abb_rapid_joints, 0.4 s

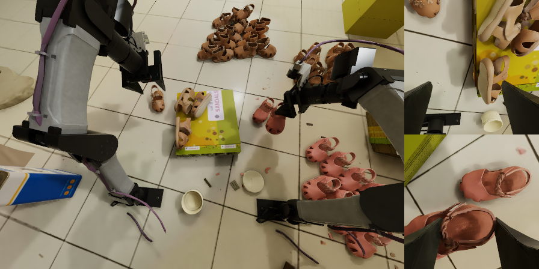R joints -5 102 89 -55 -35 -46, 398 -270 160, 38 54 -75, 76 -64 -8, 62. L joints -8 120 142 -94 3 -16, 392 236 248, 30 -9 -95, 11 -99 13, 87. Camera 93 8 612, 34 7 -94, 9 -100 -4
T_ROB_R: MoveAbsJ [-5.4,101.5,89.2,-54.5,-35.0,-46.2], vmax, fine, tool0;
T_ROB_R: g_MoveTo 62.5;
T_ROB_L: MoveAbsJ [-8.1,119.8,141.8,-93.8,2.9,-15.9], vmax, fine, tool0;
T_ROB_L: g_MoveTo 86.6;

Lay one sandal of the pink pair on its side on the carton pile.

T_ROB_R: MoveAbsJ [11.6,108.2,107.3,-73.8,-18.4,-48.6], vmax, fine, tool0;
T_ROB_R: g_MoveTo 56.1;
T_ROB_L: MoveAbsJ [2.7,125.6,151.6,-95.8,12.5,-45.3], vmax, fine, tool0;
T_ROB_L: g_MoveTo 87.0;
